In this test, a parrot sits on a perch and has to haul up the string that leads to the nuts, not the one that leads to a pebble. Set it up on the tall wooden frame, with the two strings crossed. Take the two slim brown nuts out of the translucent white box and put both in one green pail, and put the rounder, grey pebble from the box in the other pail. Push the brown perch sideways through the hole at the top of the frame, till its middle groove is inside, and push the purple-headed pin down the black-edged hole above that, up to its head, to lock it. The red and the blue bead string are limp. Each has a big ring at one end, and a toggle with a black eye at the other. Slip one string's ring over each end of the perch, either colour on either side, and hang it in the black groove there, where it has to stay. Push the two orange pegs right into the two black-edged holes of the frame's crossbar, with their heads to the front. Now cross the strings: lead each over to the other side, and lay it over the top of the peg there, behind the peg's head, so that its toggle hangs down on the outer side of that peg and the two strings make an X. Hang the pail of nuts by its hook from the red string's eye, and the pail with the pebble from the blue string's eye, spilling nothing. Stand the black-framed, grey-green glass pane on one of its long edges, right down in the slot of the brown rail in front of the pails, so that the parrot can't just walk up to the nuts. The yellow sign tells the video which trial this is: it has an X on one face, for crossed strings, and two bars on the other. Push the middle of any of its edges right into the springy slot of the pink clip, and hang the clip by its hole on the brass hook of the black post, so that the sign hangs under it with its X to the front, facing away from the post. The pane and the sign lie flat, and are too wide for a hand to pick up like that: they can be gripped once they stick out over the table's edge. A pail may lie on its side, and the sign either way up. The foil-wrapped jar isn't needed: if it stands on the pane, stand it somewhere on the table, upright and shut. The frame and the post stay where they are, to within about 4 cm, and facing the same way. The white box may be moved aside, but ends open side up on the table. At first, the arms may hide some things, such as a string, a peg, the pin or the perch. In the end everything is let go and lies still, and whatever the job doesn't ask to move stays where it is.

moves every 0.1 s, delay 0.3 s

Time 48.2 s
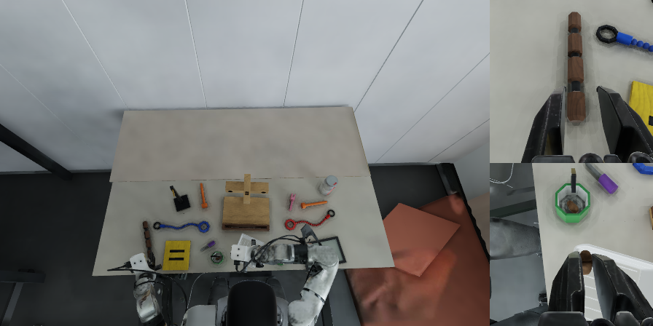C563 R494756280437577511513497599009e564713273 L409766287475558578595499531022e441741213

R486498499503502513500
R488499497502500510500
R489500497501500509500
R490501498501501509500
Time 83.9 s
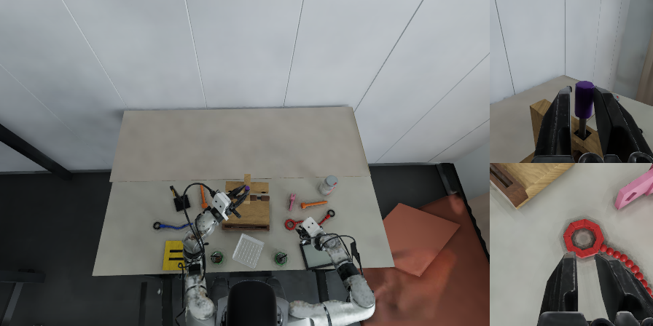C563 R556764307451570552573500569015e584709245 L505696326574495567567499425013e458732274

L501506500
L501506500
L500507500
L500506500
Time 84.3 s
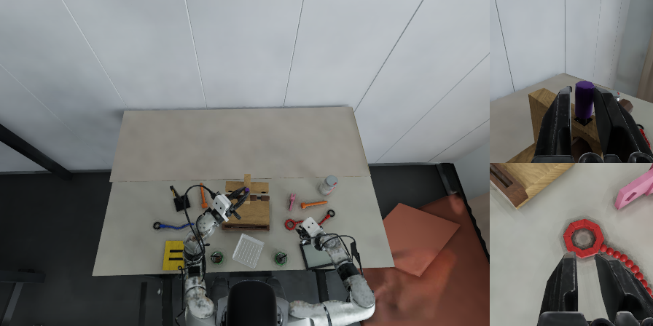C563 R556764307451570552573500569015e584709245 L505700325574495567567499425013e458735272

L500504500
L500504500
L500504500
L500504500
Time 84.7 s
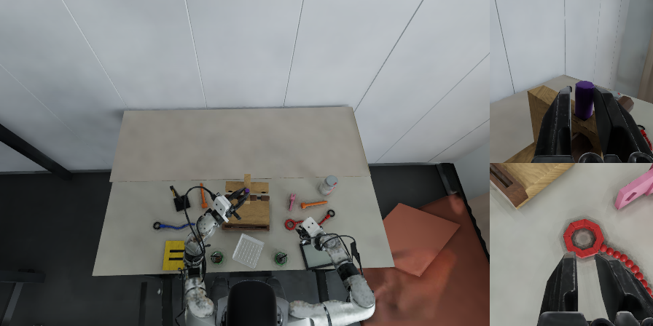C563 R556764307451570552573500569015e584709245 L505701325574493567567500426013e457736271

L500504501
L500504501
L500503500
L500503500
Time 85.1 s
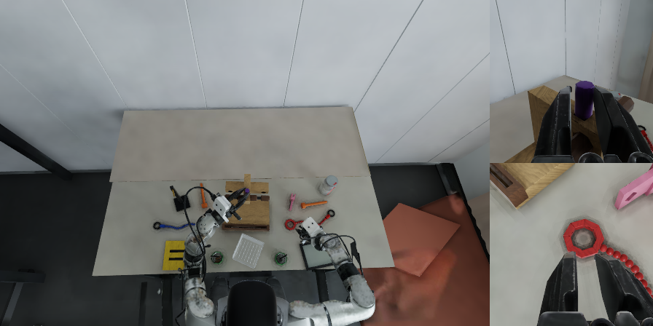C563 R556764307451570552573500569015e584709245 L505701325574493567567500426013e457737271

L500503500
L500502500
L500502500
L500502500
L500502500
L500502500
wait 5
R500500500500500500540 L500502500499500500540
R500500500500500500540 L500502500499500500540
R500500500500500500535 L501496500502501499539
R500500500500500500515 L502493499503501498519
R500500500500500500505 L501490499504500498506
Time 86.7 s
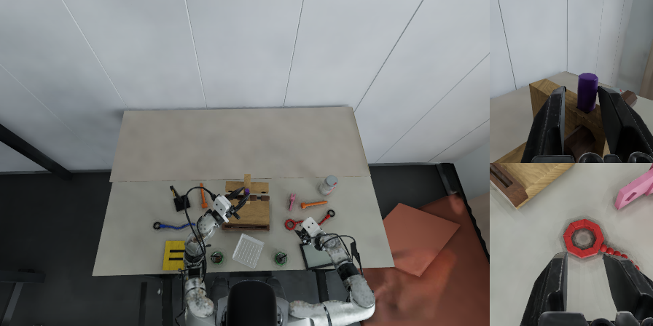C563 R556764307451570552573500569037e584709245 L505703326573496568568499427032e457737271

L499492499503500498500
L499494499
L500495499
L497498496
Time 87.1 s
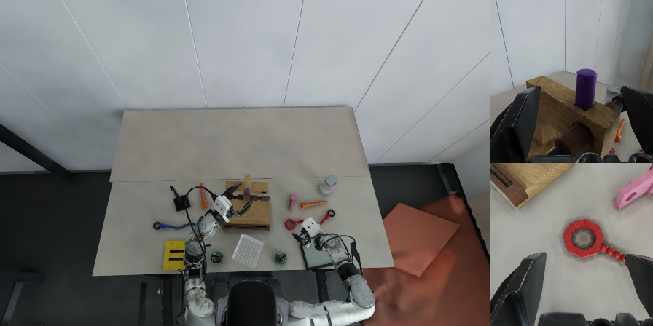C563 R556764307451570552573500569061e584709245 L505704326574496567567498426061e457737270

L494499493
L488501488
L485503484
L480504481499500501500
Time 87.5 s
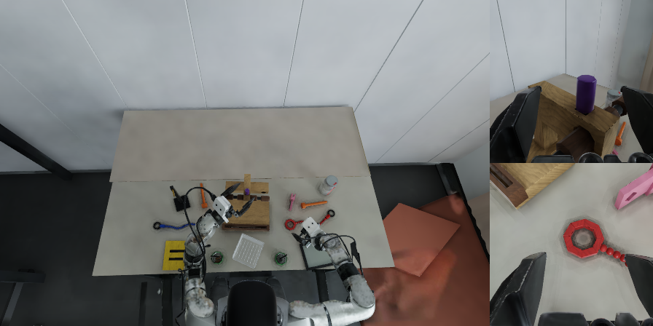C563 R556764307451570552573500569061e584709245 L504702325574493567567499426061e457737270

L477504480498500502500
L475504483497501504500
L476504487495501506500
L471511489492501509500
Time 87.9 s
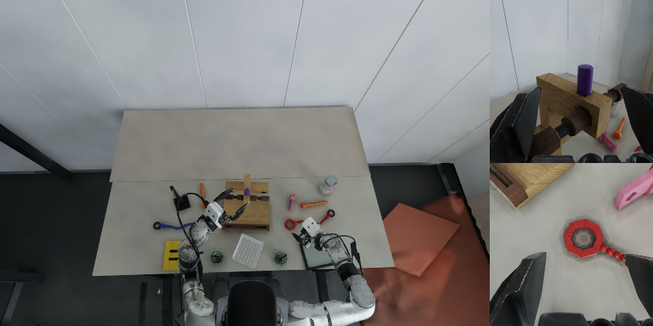C563 R556764307451570552573500569061e584709245 L498702320573494568568500427061e453738267

L467517489490501511500
L474515492492501508500
L477520494491501507500
L476527494490501508500
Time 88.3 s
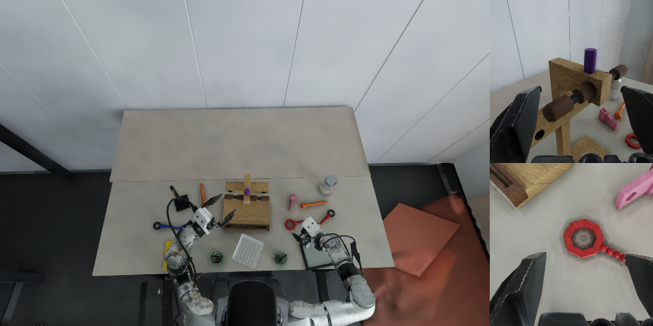C563 R556764307451570552573500569061e584709245 L489704316573503568568503427061e446736264

L472530495490500510500e476492472
L474531497491500509500
L477533497491500509500
L479535498491500508500
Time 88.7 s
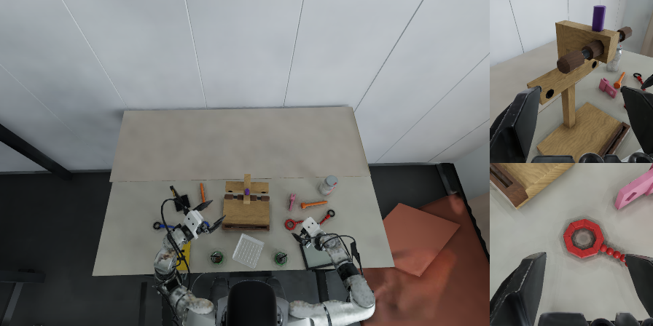C563 R556764307451570552573500569061e584709245 L480712313573519565566503425061e438733258

L479536498492499509500
L480538498492499509500
L480537499492499509500
L480537499492499509500
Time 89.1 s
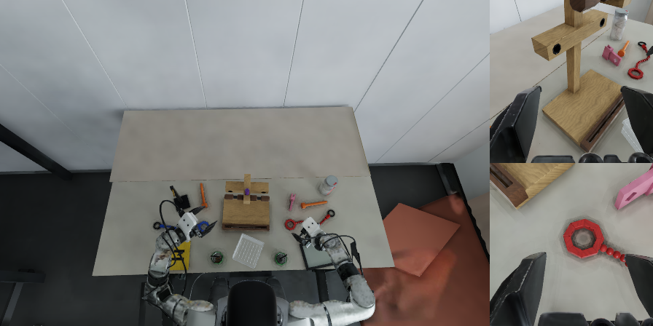C563 R556764307451570552573500569061e584709245 L473724311571534562565502424061e432732250

L480539498492499509500
L481539498492499508500
L480539497491500509500
L480538497491500509500
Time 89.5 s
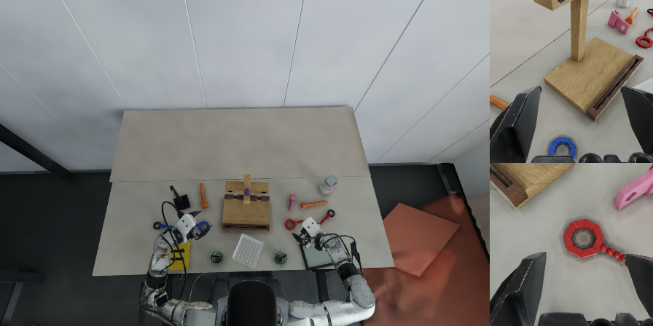C563 R556764307451570552573500569061e584709245 L468737310567546557564502423061e431731245

L480537496491499509500
L485526497494499506500
L486521497494499505500
L486519497495499505500
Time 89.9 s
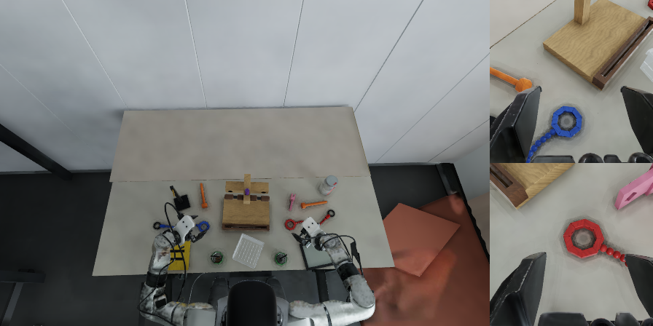C563 R556764307451570552573500569061e584709245 L463750309563558552563501422061e430731243

L485519496495499505500
L487515497496499504500
L488513497496499503500
L489511498497499503500
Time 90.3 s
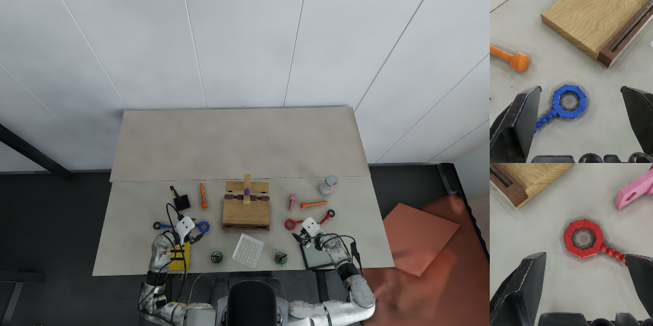C563 R556764307451570552573500569061e584709245 L459757308560564547562499422061e430731242

L490509498497499503500
L490508499498499503500
L490507499498498503500
L491506499498498503500
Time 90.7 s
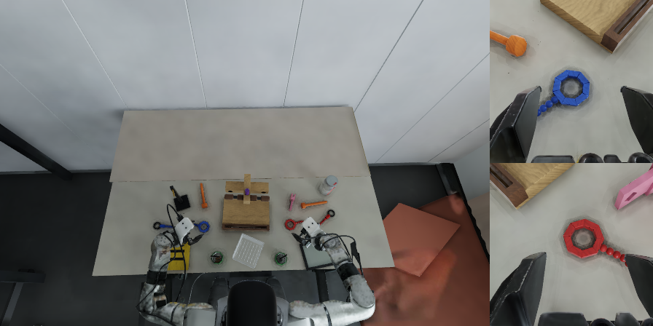C563 R556764307451570552573500569061e584709245 L457762307559568544562498421061e430731242

L493504499
L493502500
L493500500
L494500500
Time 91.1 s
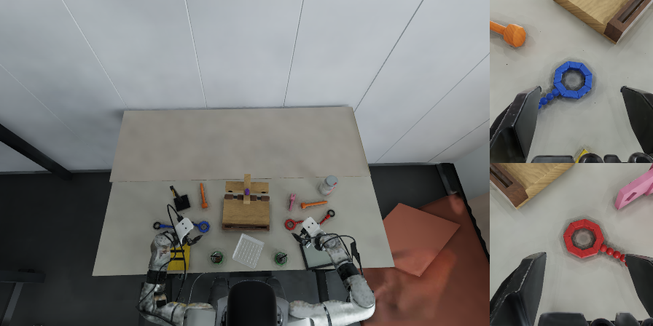C563 R556764307451570552573500569061e584709245 L456764307557570543562498421061e430731242

L494499500
L494499500
L495500500
L497500500
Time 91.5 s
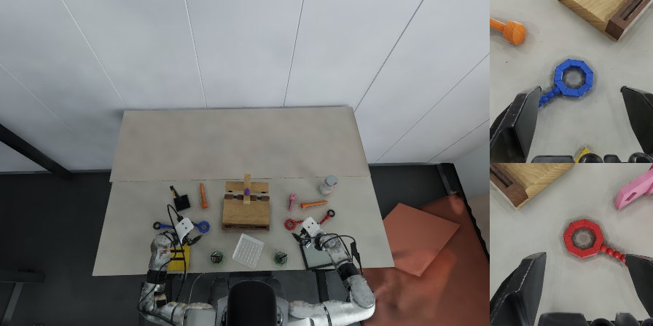C563 R556764307451570552573500569061e584709245 L456764307557570543562498422061e430731243

hold
hold
hold
R498505504500493500500 L504510504500506500500
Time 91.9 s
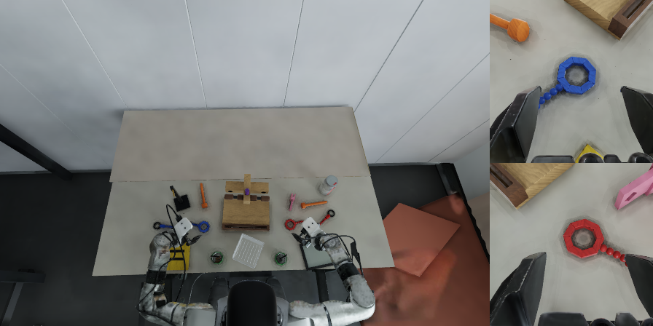C563 R556764307451570552573500569061e584710245 L455764307556571543563498422061e430731243

R496509507500487500500 L509520510500512500500
R496514509501482499500 L513526511500512500500
R499516507500482498500 L513527507499509500500
R501511504500487498500 L509518502499505500500
R500511504500492498500 L509513504499503500500
R497511503500494499500 L509511504
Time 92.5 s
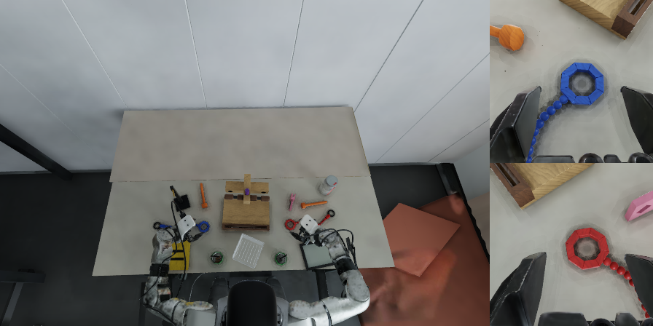C563 R553766310442568544562501579061e582714249 L457769310560570538555498417061e432733248

R495512504500495500500 L511511505
R496510503500497499500 L507507503
R497508502 L505503502
R495508502 L504500501
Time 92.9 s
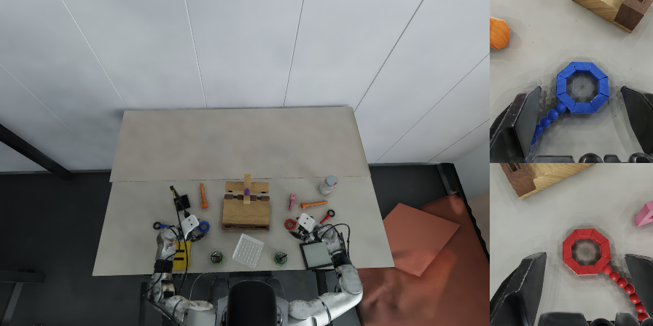C563 R552770311439569538553500585061e580718253 L459774311561571535553497415061e435735250

R495508502 L505499501
R495508503 L505499501
R496505502 L505499501
R498503501 L504499501
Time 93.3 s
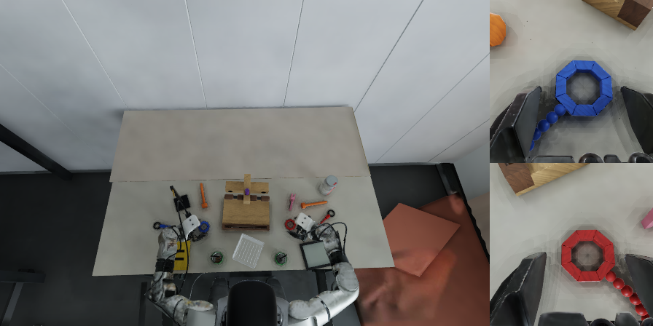C563 R551773312438569537551500586061e579720255 L460776311560571535553497415061e435736251

L503499501
L502499501
R498501500
R498501500
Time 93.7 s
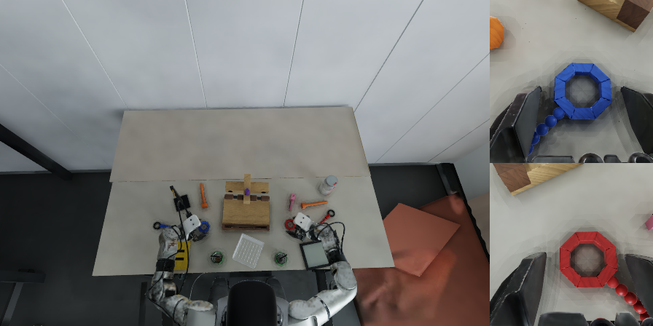C563 R550775313439570537552500586061e578722256 L460776311561571535552497415061e436736251

hold
hold
hold
R499500500500499500469 L500500500500500500469
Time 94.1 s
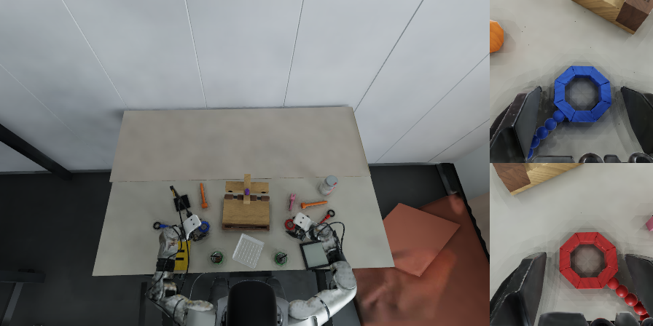C563 R550775313438570537551500586061e578722256 L461776312561571535552497415061e436736251

R500500500500500500469 L500500500500500500469
R500500500500500500481 L500500500500500500481
R500500500500500500488 L500500500500500500488
R501500500500500500488 L500500500500500500488
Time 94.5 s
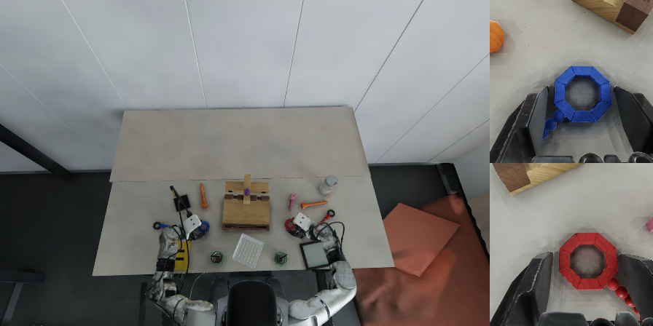C563 R550775313438570537551500586047e578722256 L461776312561571535552497415046e436736251

R501500500500500500488 L500500499500500500488
R501490499 L499491499
R502481498 L498481498
R502470498 L495472497
R500465498 L496467497
